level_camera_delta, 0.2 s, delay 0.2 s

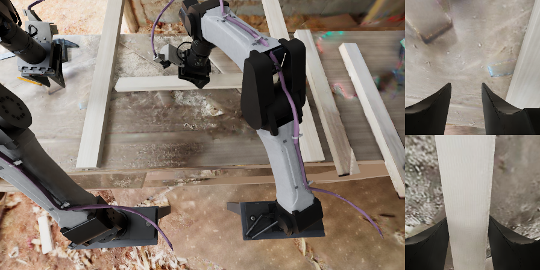R -2 543 392, -28 96 -1, -5 0 100, 44. L -445 481 337, -13 97 18, 99 13 5, 38. Camera 566, 2 94 33, 100 -2 0

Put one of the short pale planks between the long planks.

R500496503501500503456 L507502502502501496501
